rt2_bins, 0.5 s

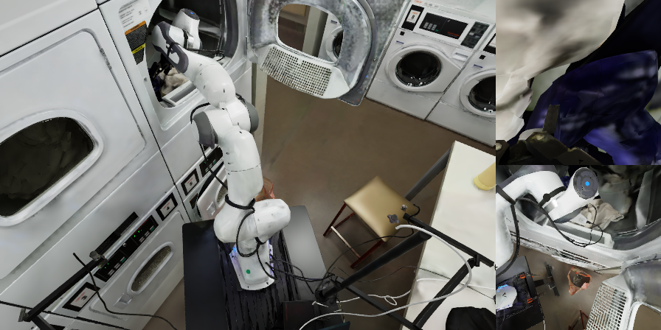R 750 286 1481, 11 56 -82, -75 59 29, 88. Camera -351 84 2283, 56 -11 -82, -19 -98 0

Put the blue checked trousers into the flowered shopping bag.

0 128 128 128 128 128 128 0
